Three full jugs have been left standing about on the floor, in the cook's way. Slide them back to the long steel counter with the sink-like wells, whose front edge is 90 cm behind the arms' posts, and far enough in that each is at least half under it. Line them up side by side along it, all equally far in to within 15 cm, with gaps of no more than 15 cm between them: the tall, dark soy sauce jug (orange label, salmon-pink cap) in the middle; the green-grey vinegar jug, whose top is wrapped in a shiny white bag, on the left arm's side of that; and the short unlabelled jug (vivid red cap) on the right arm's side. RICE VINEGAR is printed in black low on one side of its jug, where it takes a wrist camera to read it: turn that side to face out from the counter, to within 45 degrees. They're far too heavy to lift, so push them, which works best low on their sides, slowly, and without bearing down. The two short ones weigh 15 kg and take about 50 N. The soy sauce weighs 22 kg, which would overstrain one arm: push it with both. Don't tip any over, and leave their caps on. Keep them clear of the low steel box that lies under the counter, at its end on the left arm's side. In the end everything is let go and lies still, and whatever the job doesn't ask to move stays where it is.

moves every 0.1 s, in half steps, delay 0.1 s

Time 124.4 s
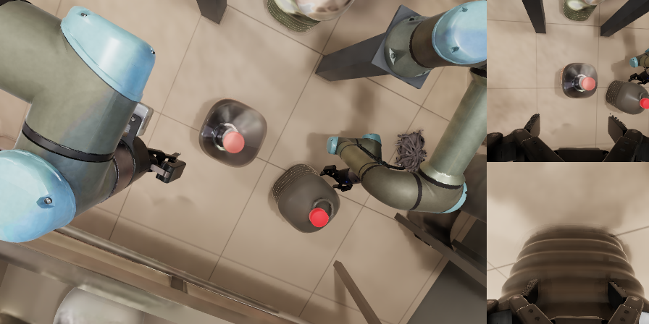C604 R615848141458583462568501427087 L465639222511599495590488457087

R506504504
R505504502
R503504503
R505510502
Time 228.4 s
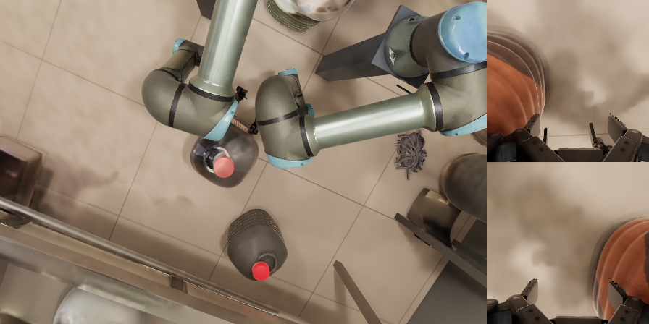C604 R527859218477597501452489413087 L512843229535590474552504585087

R482488490 L495496489
R481486487 L492494486
R479484483 L490490483
R478482481 L488490479
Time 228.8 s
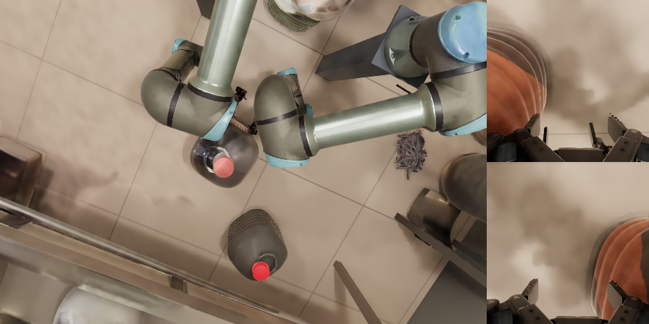C604 R527859218478598501452490413087 L512843229536590475551503586087

R477480482 L488490479
R474480481 L488490479
R474476477 L487488475
R471478476 L487488475
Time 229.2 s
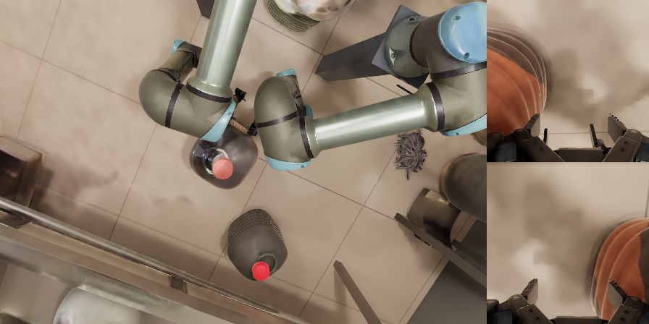C604 R527857217478598501452490413087 L511842228536590476551503586086

R472476471 L485486472
R467474471495498504500 L487486475
R469472466 L485484472496502502500
R500500500500500500500 L500500500500500500500
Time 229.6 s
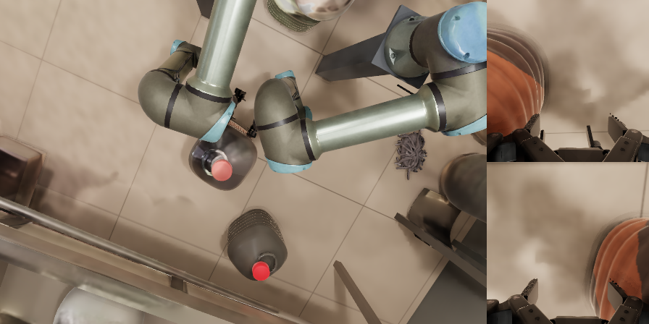C604 R526856215478598501452490413087 L511841228536590475551503586087

R500500500 L500500500
R504508514 L510512517
R504506505 L505506506
R503502503 L504506505
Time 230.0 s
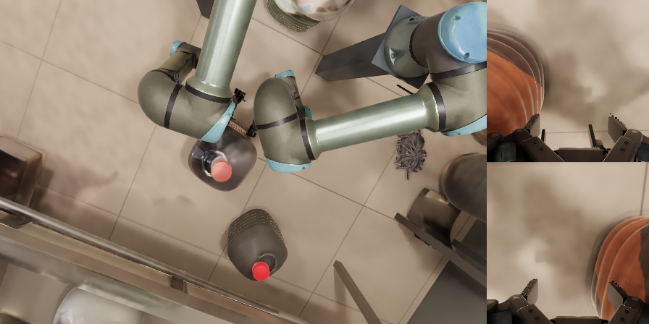C604 R526856216478598501452490413088 L511841227536590475551503586087

L502502504
R506512504499502503500 L506510504498502501500
R510524507497504503500 L511518506498506501500
R512532508497506503500 L514526507496508502500
